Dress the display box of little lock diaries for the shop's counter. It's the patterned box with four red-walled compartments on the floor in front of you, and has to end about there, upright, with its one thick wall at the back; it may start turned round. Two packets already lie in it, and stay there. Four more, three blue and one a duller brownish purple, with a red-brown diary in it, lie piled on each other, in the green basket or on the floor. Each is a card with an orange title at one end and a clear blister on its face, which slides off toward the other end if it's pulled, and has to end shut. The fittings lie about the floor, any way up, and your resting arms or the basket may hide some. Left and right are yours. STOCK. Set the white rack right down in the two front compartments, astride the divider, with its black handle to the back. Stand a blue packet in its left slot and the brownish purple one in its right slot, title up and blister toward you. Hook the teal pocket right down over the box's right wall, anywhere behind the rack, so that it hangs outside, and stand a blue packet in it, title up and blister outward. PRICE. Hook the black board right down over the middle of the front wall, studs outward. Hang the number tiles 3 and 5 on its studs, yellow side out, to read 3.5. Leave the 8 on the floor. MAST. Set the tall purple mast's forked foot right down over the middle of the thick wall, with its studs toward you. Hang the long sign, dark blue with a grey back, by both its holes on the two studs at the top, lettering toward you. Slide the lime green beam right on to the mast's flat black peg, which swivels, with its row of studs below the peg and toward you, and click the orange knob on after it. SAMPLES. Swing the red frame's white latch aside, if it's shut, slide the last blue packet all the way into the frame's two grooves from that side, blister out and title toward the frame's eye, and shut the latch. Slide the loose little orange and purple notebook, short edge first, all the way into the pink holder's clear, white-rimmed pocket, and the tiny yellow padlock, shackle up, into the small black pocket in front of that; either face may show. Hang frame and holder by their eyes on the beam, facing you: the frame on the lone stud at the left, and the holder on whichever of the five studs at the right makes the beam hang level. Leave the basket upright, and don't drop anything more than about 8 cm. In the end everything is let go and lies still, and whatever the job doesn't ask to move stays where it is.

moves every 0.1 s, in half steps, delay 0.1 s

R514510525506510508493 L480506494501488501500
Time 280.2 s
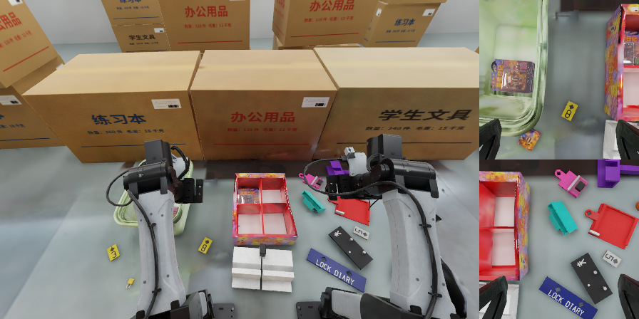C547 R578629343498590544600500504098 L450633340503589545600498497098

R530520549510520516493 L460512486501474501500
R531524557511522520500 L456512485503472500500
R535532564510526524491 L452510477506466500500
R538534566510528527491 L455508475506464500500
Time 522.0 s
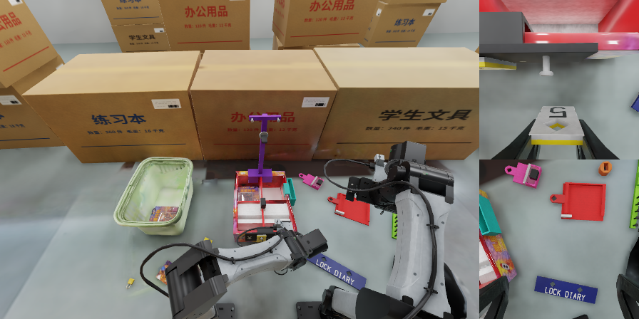C547 R595633337511592538595502468095 L529687315507593536600495495033

R507494501503504494500 L489498514497496506490
R506498503 L489498514497500508490
L493496510497500506490
L494494506
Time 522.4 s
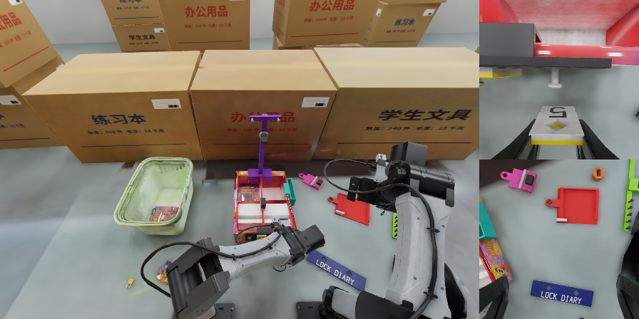C547 R596632337514591539594500467095 L528688317505593536600496497033

L496494501
L496494501499502504490
L494494500500502506490
L494494500499502507490
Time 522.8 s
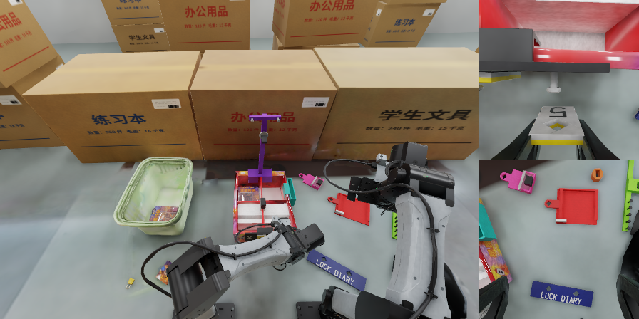C547 R596632337514591539594500466095 L528687318506593536600495497033

L492498500499502507490
L492500500
L492502497
L494500500
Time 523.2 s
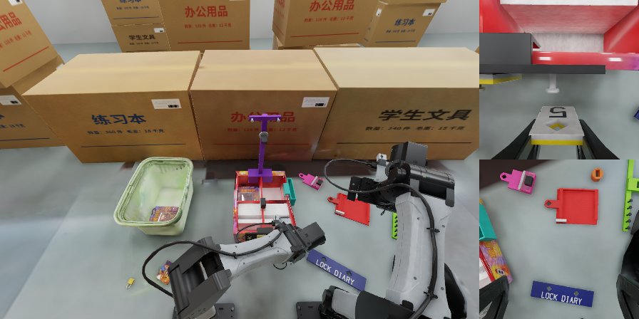C547 R596632337514591539594500466095 L528687318504594535600497496033

hold
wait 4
L501500510503498497490
L503502517
L501504524
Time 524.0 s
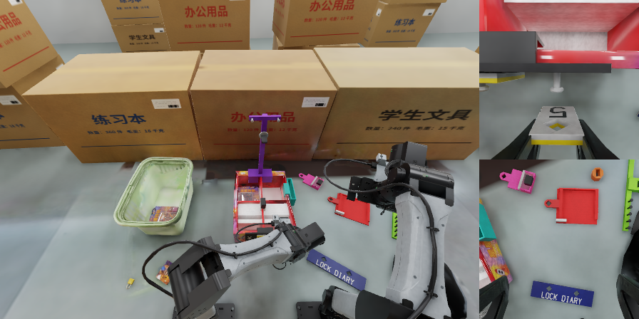C547 R596632337514591539594500466095 L527687318503594535600498497033

L501504524
L504502518
L507500516
L507500516
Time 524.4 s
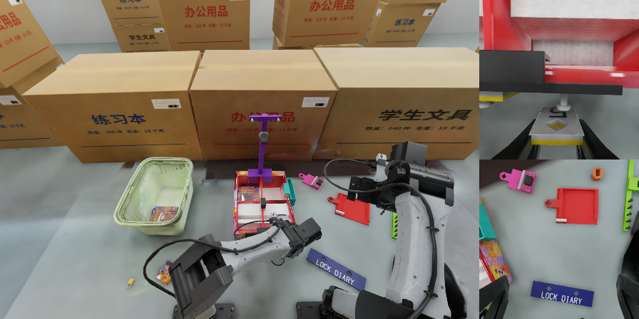C547 R596632337514591539594500466095 L526688321502594535600499497033

L507500516
L509500514
L510500513
L511498511503500494490
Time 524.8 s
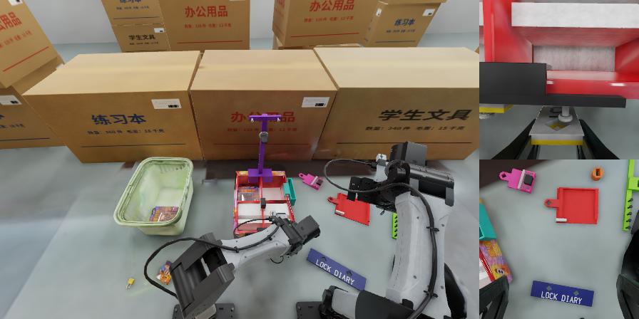C547 R596633337514591539594500466095 L526688322502594535600499497033

L509500511
L508500508
L507500507
L507500507
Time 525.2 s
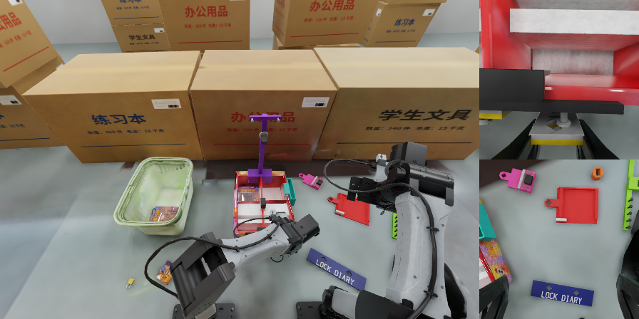C547 R596633337514591538594500466095 L526688323503593535600498497033

L507500507
L508500506
L508500506
L508500506
L507500504
L506500506
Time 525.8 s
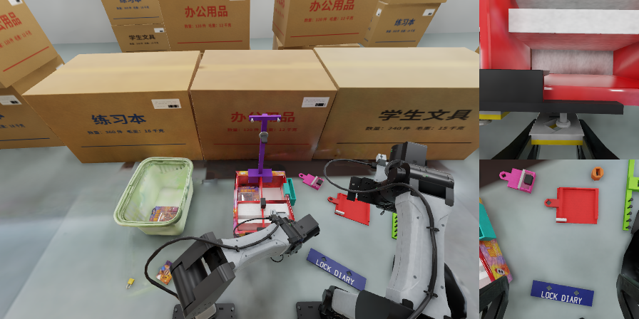C547 R596633337514591538594500466095 L526689323503594535600498497033

L506498506
L504498504
L504498504
L503498506
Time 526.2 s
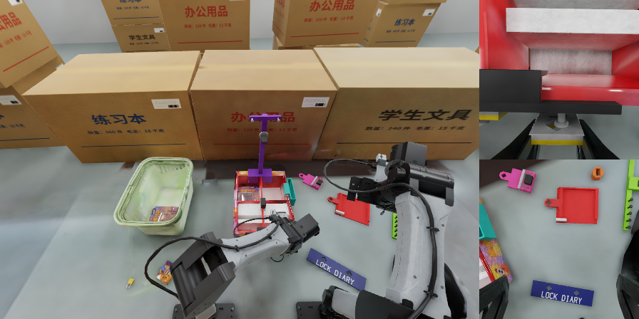C547 R596633337514591538594500466095 L526689323504594535600497497033

L501498504
hold
hold
L493502496
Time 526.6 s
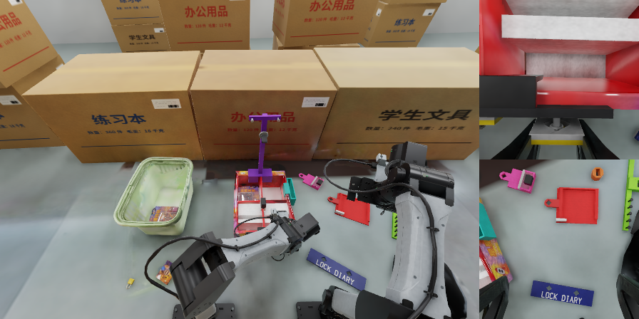C547 R596632337514591539594500466095 L528688325506593537600494498033

L490504490496502507490
L490504487496502507490
L491504489496502507490
L493504490497502506490
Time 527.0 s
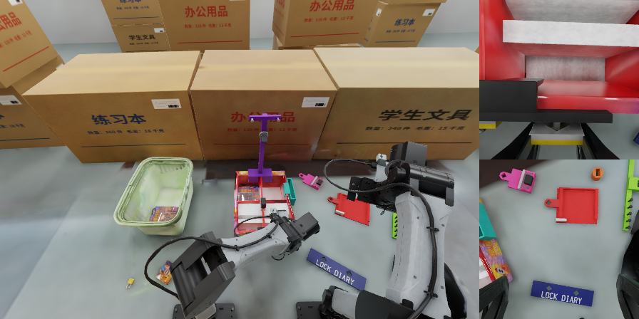C547 R596632337514591539594500466095 L527688325505593537600495498033

L494502494
L496502496
L496502496
hold
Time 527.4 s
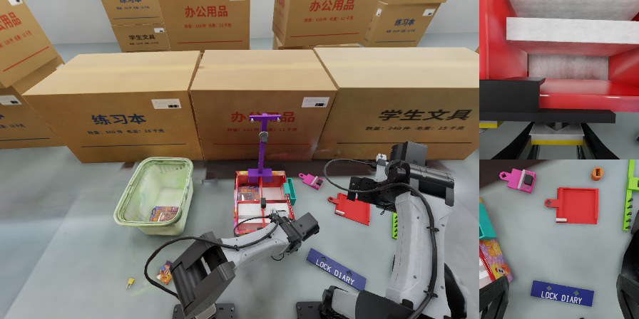C547 R596632337514591539594500466095 L527688325504593537600496498033

hold
hold
hold
hold
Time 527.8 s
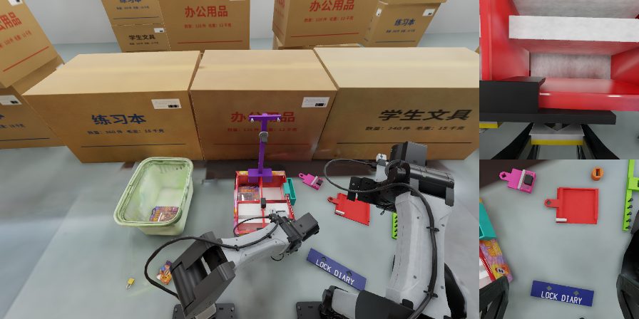C547 R596632337514591539594500466095 L526688325504593536600497498033

L503500503
L504500507
L506500511500502497490
L504500516
L504502513
L501506510
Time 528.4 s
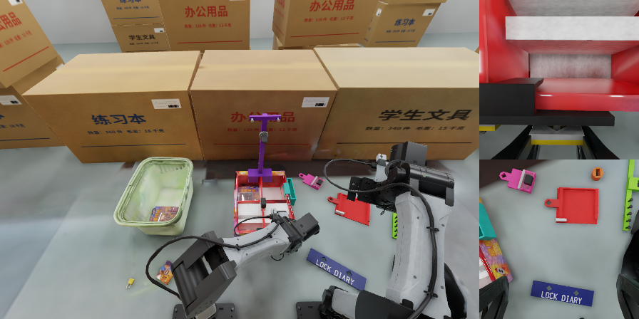C547 R596632337514591539594500466095 L527689325503593536600498495033

L501506510
L501506510
L501506510
L501506510
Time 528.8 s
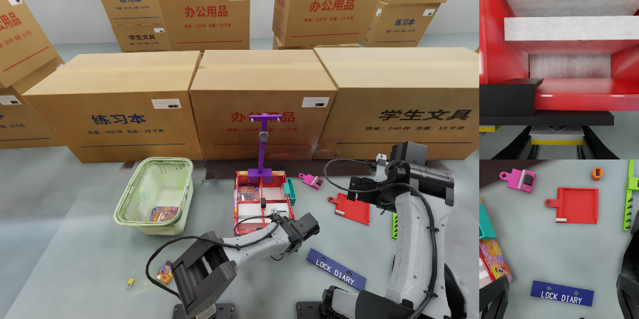C547 R596632337514591539594500466095 L527689325503593536600498495033

L501506510
L503506506
L504504499
L504502496
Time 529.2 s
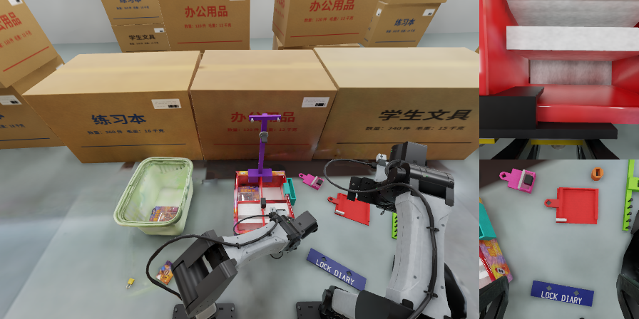C547 R596632337514591539594500466096 L527689327504593537600497497033

L501502496
L501500496
L501500496
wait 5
L490502493497500506514
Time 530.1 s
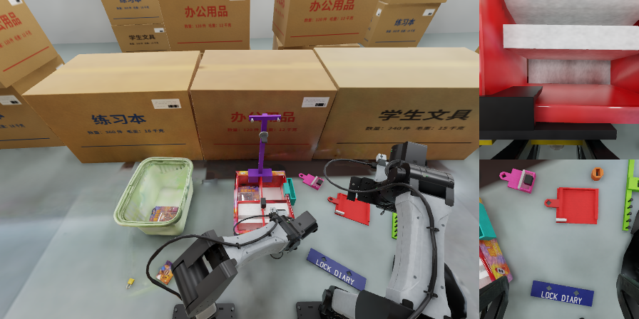C547 R596632337514591539594500466096 L527689326505593537600496496033

L483504489494500508511
L484482482494500508508
L490458479499500507500
L499440482503500503500
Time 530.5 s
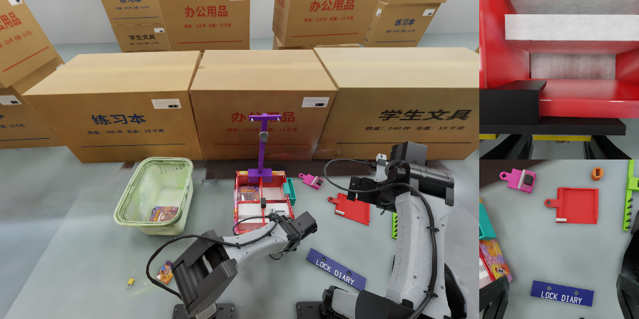C547 R596632337514591539594500466096 L525690324502594533600500496044

L513424487507500496500
L510432493510498493500
L504444499508496494500
L499460501507496496500
